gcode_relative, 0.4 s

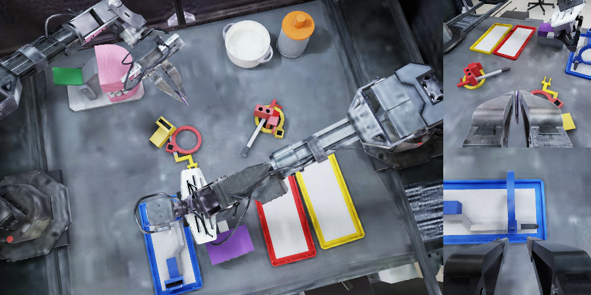R -84 98 72, 2 47 -88, 100 0 2, 19. L 156 42 155, -73 -43 -53, -45 89 -11, 2. Camera -159 20 887, 24 -5 -97, -23 -97 -1

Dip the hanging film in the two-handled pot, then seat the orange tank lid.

T1 G91 G1 X35.0 Y-34.2 Z15.8 A-2.5 B1.1 C-4.9 S22.5
T2 G91 G1 X0.0 Y0.0 Z0.0 A0.0 B0.0 C0.0 S0.0
